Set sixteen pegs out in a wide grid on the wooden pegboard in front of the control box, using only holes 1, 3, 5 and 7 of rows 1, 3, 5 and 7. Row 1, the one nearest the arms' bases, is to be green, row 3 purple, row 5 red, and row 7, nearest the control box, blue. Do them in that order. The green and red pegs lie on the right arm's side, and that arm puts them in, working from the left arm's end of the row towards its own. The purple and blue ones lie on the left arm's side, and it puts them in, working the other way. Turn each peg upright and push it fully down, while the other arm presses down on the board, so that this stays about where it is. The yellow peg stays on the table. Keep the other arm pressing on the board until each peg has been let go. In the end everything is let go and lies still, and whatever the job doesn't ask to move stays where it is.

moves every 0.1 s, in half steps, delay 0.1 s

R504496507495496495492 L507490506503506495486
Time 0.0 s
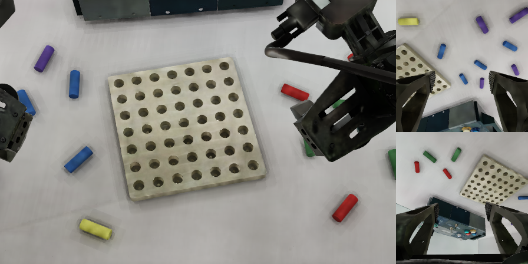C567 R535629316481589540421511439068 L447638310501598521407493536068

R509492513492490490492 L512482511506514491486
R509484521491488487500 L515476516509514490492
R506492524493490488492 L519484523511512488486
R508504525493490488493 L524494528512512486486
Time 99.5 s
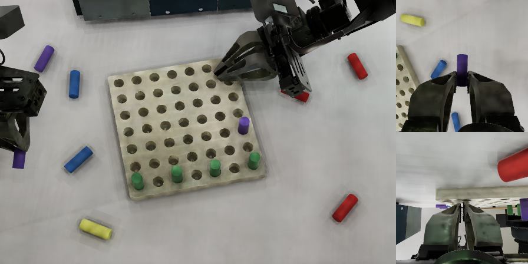C567 R509672347418554482520498402002 L448663315521596482404524515012

R500528490500498492500 L540492497515516489490
R500528490500498492500 L542492498515516489490
R500528490500498492500 L542492498515518487490
R500528490500498492500 L539492499515516489490
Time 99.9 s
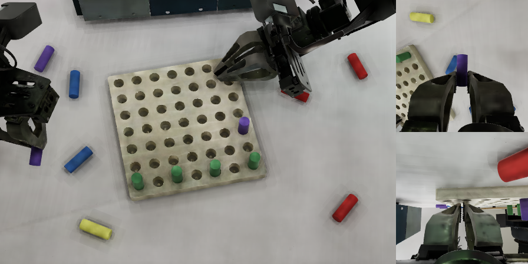C567 R509672347418554482520498402002 L453662316526596489408528525012

R500528490500498492500 L539492499515516489490
R500528490500498492500 L542492498515518489490
R500528490500498492500 L542494496515518487490
R500528490500498492500 L540494495515516489490
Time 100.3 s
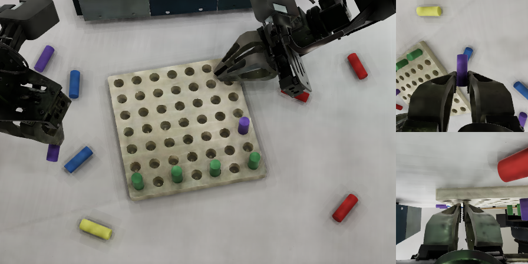C567 R509672347418554482520498402002 L459661317532595495412531537012

R500528490500498492500 L540494497515516489490
R500528490500498492500 L542494498515516489490
R500528490500498492500 L542496498515516489490
R500528490500498492500 L540496495515516489490
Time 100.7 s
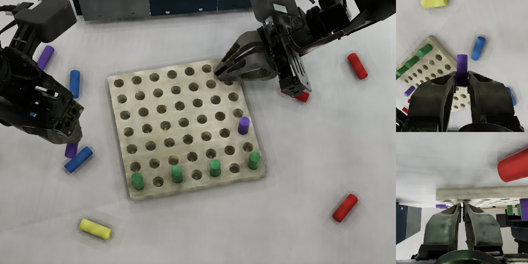C567 R509672347418554482520498402002 L465660318537593501418533547012

R500528490500498492500 L540496497515516489490
R500528490500498492500 L540496495515516489490
R500528490500498492500 L542496498515516489490
R500528490500498492500 L540498495515516489490
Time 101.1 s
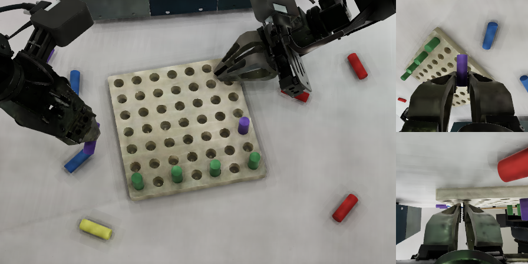C567 R509672347418554482520498402002 L471660319544590506425533557012

R500528490500498492500 L541500493513516489490
R500528490500498492500 L541500493513516489490
R500528490500498492500 L541502493513516489490
R500528490500498492500 L539504493511514490490
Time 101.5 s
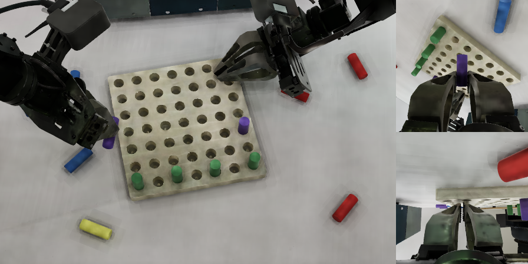C567 R509672347418554482520498402002 L477658320550586511433531567012

R500528490500498492500 L539506491511514490490
R500528490500498492500 L539506491513516489490
R500528490500498492500 L539506491513516489490
R500528490500498492500 L539506491511514490490
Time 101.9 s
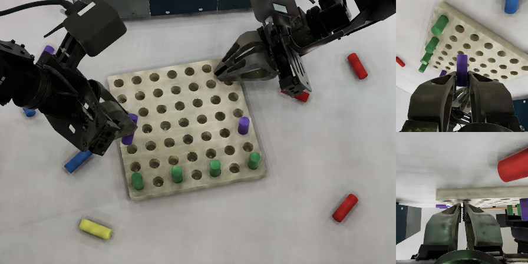C567 R509672347418554482520498402002 L483659321556581515441528576012

R500528490500498492500 L539506491511514490490
R500528490500498492500 L540506489511516488490
R500528490500498492500 L541506492513516489490
R500528490500498492500 L539504491511516488490
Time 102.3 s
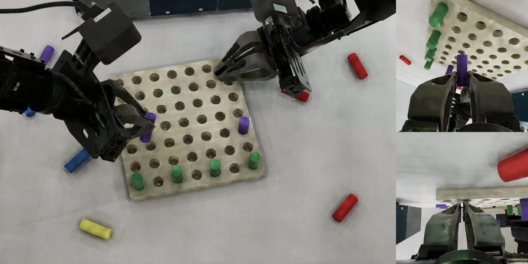C567 R509672347418554482520498402002 L488659322562576517449524582012

R500528490500498492500 L541506492511516488490
R500528490500498492500 L540506495513516489490
R500528490500498492500 L544506496514516487490
R500528490500498492500 L542502498514516487490
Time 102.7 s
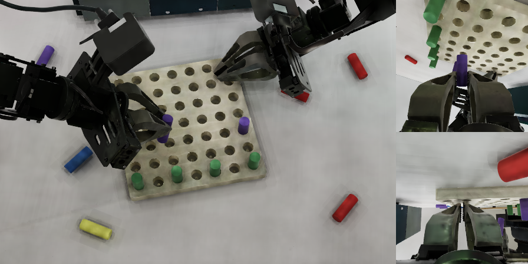C567 R509672347418554482520498402002 L493660322568571517458519588012

R500528490500498492500 L540504497513514489490
R500528490500498492500 L537506499513514489490
R500528490500498492500 L535508498511514490490
R501530488500498492500 L532508497509512490490
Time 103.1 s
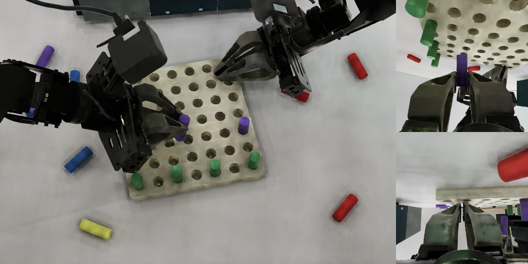C567 R509672347418554482520498402002 L499662323573566517466514593012

R500528490500498492500 L526504494508510492490
R501530488500498492500 L522506495508510494490
R501530488500498492500 L521508497508510494490
R501530488500498492500 L519510497508510494490
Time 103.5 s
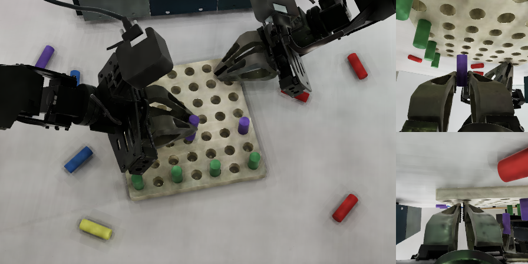C567 R509672347418554482520498402002 L501663324577562517470511595012

R500528490500498492500 L519508497508510492490
R500528490500498492500 L517506496506508493490
R500528490500498492500 L513506497503506495490
R500528490500498492500 L512508495503506497490
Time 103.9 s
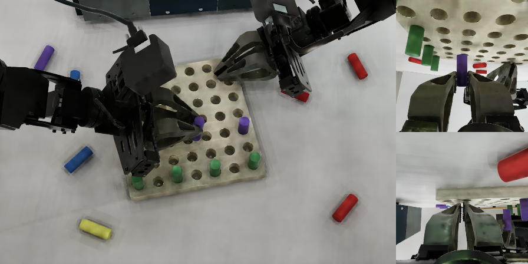C567 R509672347418554482520498402002 L503665324579559516475508596012

R500528490500498492500 L511508497503506497490
R500528490500498492500 L509504496
R500528490500498492500 L509504498
R500528490500498492500 L509506496
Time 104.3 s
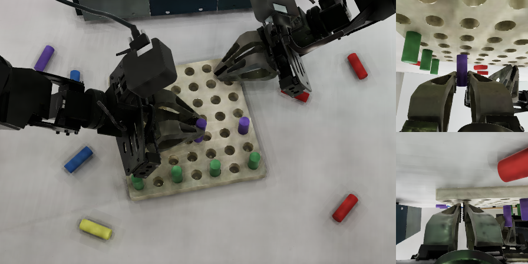C567 R509672347418554482520498402002 L504667325580558515476507597012

R500528490500498492500 L509508498
R500528490500498492500 L509506498
R500528490500498492500 L509506496
R500528490500498492500 L508510494
